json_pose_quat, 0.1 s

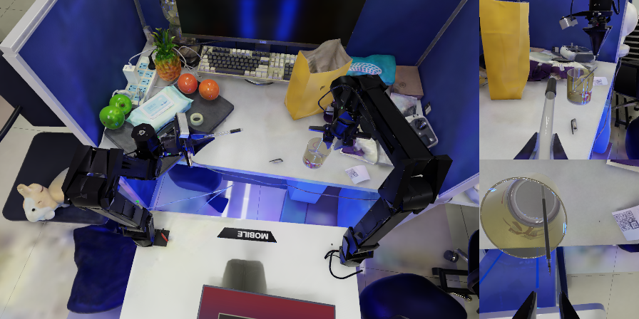R 289 -235 157, -2 -1 -100, -9 -100 1, 15. L 275 136 178, 33 -94 0, -94 -33 1, 8. Camera -176 14 894, 47 3 -88, 9 -100 1
{"right": {"position": [0.289, -0.235, 0.157], "rotation": [0.004, 0.999, -0.043, -0.012], "gripper": 0.015}, "left": {"position": [0.275, 0.136, 0.178], "rotation": [0.412, 0.578, -0.404, 0.577], "gripper": 0.008}}

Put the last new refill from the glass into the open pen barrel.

{"right": {"position": [0.290, -0.232, 0.135], "rotation": [0.001, 1.000, 0.026, -0.009], "gripper": 0.016}, "left": {"rotation": [0.413, 0.578, -0.404, 0.576], "gripper": 0.000}}
